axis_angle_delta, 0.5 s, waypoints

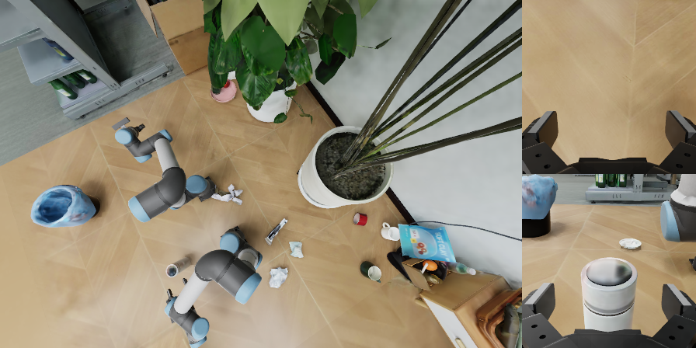R -343 -240 247, -4 97 -25, 100 5 0, 85. L -158 688 267, -6 59 -81, 100 10 0, 85. Camera 222 -190 1437, 12 19 -97, 85 -53 0

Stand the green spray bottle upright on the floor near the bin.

right position: 0.0 0.0 0.0; rotation: -0.50 0.77 0.40 0.1; gripper: 8.5
left position: 14.2 10.6 -1.7; rotation: 0.57 0.02 -0.82 16.7; gripper: 8.5
